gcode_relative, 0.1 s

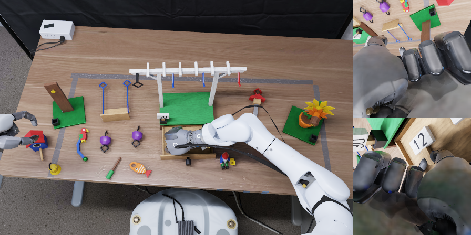R 451 47 15, 49 4 -87, 8 -100 0, 10, tips -42 -156 231, -40 -172 231, -20 -146 137, 1 -146 132, 19 -154 122. L 369 470 280, 15 -50 -85, 93 37 -5, 33, tips -35 148 233, -34 190 234, -8 146 136, 12 148 131, 31 153 121. Camera 26 25 1133, 43 2 -90, 5 -100 0

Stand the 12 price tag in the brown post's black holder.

T1 G91 G1 X-1.6 Y0.0 Z16.3 A0.0 B0.0 C0.0 S0.0
T2 G91 G1 X0.0 Y0.0 Z0.0 A0.0 B0.0 C0.0 S26.2
T2 M100 (thumb) 1.3 2.5 -0.9
T2 M100 (index) 0.7 -1.9 -0.5
